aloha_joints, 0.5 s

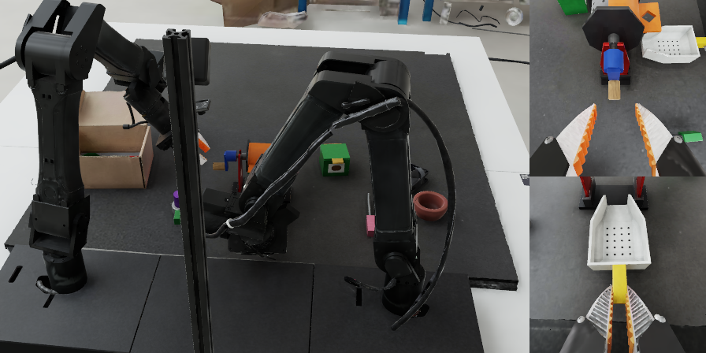R joints 87 100 38 -20 42 78, 143 -37 36, 68 1 -73, 3 -100 1, 14. L joints -11 106 63 -35 40 72, 325 100 101, 1 -66 -75, -100 -1 0, 41. Camera -727 -118 813, 81 7 -59, 8 -100 0
[-0.198, 1.847, 1.108, -0.617, 0.701, 1.261, 0.45, 1.526, 1.754, 0.659, -0.348, 0.740, 1.355, 0.15]

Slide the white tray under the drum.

[-0.198, 1.847, 1.108, -0.617, 0.701, 1.261, 0.44, 1.413, 1.810, 0.669, -0.188, 0.736, 1.207, 0.00]
